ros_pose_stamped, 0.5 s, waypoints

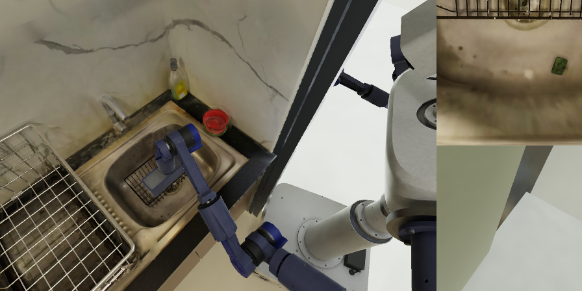R 444 -426 184, 92 0 -39, 11 -96 26, 82. L 603 202 213, 17 -6 -98, -34 -94 0, 82. Camera 328 415 946, 21 -48 -85, -92 -40 0
right_pose: {position: {x: 0.4444, y: -0.4264, z: 0.1842}, orientation: {x: 0.825, y: 0.122, z: 0.546, w: 0.080}}
right_gripper: {position: 0.0817}
left_pose: {position: {x: 0.6026, y: 0.2022, z: 0.2127}, orientation: {x: 0.981, y: -0.171, z: 0.090, w: 0.014}}
left_gripper: {position: 0.0820}

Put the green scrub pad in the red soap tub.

left_pose: {position: {x: 0.5493, y: 0.1258, z: 0.0872}, orientation: {x: 0.980, y: -0.200, z: -0.015, w: -0.004}}
left_gripper: {position: 0.0508}
